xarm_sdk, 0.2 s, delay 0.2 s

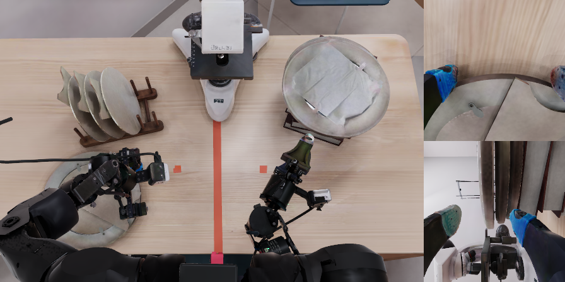R 300 -194 164, 86 -52 1, 1 0 -100, 51. L 239 183 17, 3 -21 -98, -99 -16 1, 92. Camera 7 3 998, 34 1 -94, -2 -100 -1
right.set_servo_cartesian([300.4, -193.9, 163.5, -89.7, 0.3, -121.1])
right.set_gripper_position(470)
left.set_servo_cartesian([239.2, 183.1, 17.0, 179.6, -12.1, -80.8])
left.set_gripper_position(845)

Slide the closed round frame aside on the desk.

right.set_gripper_position(469)
left.set_servo_cartesian([231.0, 234.7, 15.9, 179.7, -11.2, -81.2])
left.set_gripper_position(848)
